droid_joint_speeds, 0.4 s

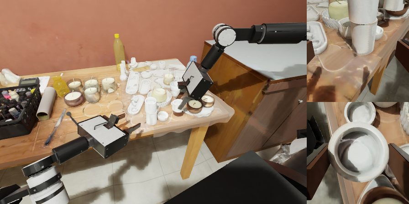R joints 29 43 -21 -105 115 63 -13, 498 -348 98, 16 37 -92, 91 -41 -1, 50. L joints 28 92 -11 -107 -18 51 -48, 500 -120 90, 40 -86 -31, -90 -43 0, 74. Torso joints 440. Base. Head -27 40. Camera 122 -27 505, 68 -35 -64, -45 -89 0

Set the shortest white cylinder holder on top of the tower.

[0.26, 0.37, 0.14, 0.33, 0.32, 0.23, 0.09, 0.91, -0.01, -0.02, -0.01, -0.02, -0.01, 0.01, 0.00, 0.01, 0.000, 0.000, 0.000, 0.000, 0.00, 0.00]
